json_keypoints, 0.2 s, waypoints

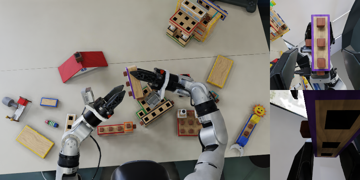R 357 -4 244, 24 94 25, -54 -9 84, 31. L 312 35 216, 57 -76 31, -56 -8 83, 62. Camera 69 12 950, 31 -2 -95, -8 -100 0
{"right": {"points": [327.6, -116.3, 214.0, 370.7, -1.8, 223.0, 343.1, -6.3, 266.0]}, "left": {"points": [243.7, 126.0, 178.1, 289.1, 31.4, 249.2, 334.5, 37.6, 181.8]}}

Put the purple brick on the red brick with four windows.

{"right": {"points": [326.8, -116.6, 214.3, 366.8, -2.9, 229.5, 346.7, -6.3, 261.1]}, "left": {"points": [241.8, 123.5, 174.2, 286.9, 28.0, 244.6, 332.0, 34.2, 175.6]}}
